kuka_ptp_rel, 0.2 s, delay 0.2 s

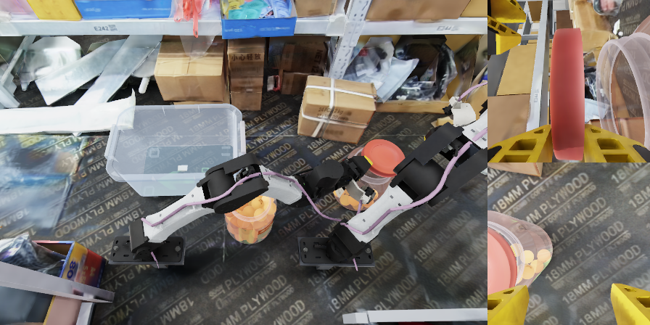R joints -56 105 96 -68 -18 -54, 261 -563 337, 38 0 -93, 0 -100 0, 59. L joints -72 147 97 46 -9 90, 232 -372 264, 45 -89 -7, -2 6 -100, 20. Camera -197 -12 1011, 50 1 -86, 1 -100 0

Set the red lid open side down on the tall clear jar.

R: GRIP(60.4)
L: GRIP(14.0)
